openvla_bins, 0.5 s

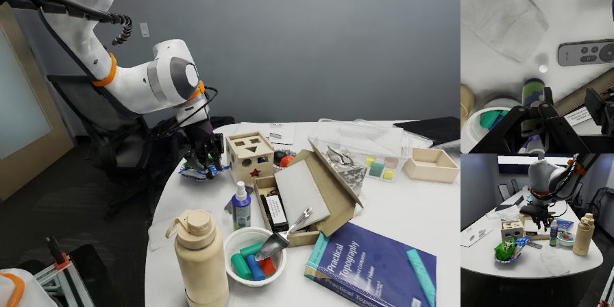R -47 51 680, 28 87 40, 57 -49 66, 41. Camera 565, -5 -85 -53

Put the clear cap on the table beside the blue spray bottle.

128 129 129 127 128 128 119
